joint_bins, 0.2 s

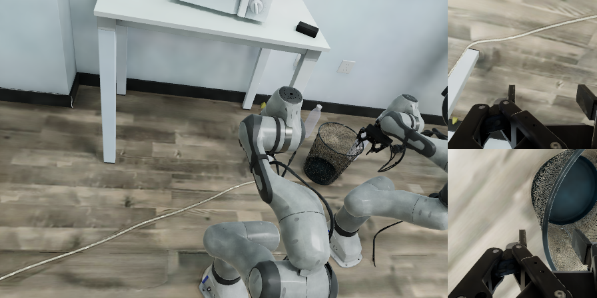R joints 10 -55 -48 -150 -35 106 53, 261 -543 274, 8 5 -100, 91 41 9, 54. L joints -15 -63 -9 -144 -9 100 -11, 265 151 464, 30 -12 -95, 15 99 -8, 70. Camera -394 794 1301, 56 -44 -70, -42 -88 22

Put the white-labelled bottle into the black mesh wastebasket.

133 135 123 148 128 126 119 193 128 128 128 128 128 128 128 202
